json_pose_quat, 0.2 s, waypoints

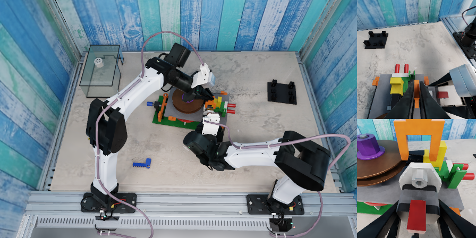R 282 -67 111, 93 -8 -37, -8 -100 0, 44. L 326 -65 228, -15 -84 -52, -99 17 1, 6. Camera -177 29 949, 49 2 -87, 2 -100 -2
{"right": {"position": [0.282, -0.067, 0.111], "rotation": [0.024, 0.825, -0.035, 0.563], "gripper": 0.044}, "left": {"position": [0.326, -0.065, 0.228], "rotation": [0.377, 0.564, -0.664, 0.313], "gripper": 0.006}}

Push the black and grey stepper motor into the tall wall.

{"right": {"position": [0.284, -0.067, 0.110], "rotation": [0.025, 0.827, -0.035, 0.560], "gripper": 0.000}, "left": {"position": [0.329, -0.069, 0.223], "rotation": [0.370, 0.567, -0.663, 0.321], "gripper": 0.000}}
